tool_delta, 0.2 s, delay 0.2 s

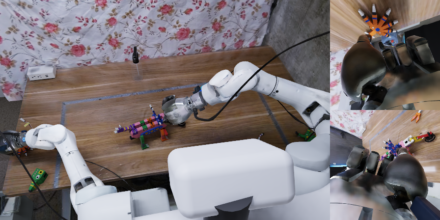R 23 831 645, -16 75 64, 90 -16 41, 16, tips 3 -158 236, 4 -180 236, 9 -149 145, 31 -152 139, 49 -153 126. L -650 1001 622, -19 88 44, -92 -1 -38, 27, tips -32 153 226, -31 189 223, -17 158 128, 3 162 122, 21 171 111. Camera 1060, 0 78 62, 100 0 0

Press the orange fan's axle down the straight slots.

R500500500500500500502t500499500i500501500 L502504529501500501503t500501500i500499500r500500500
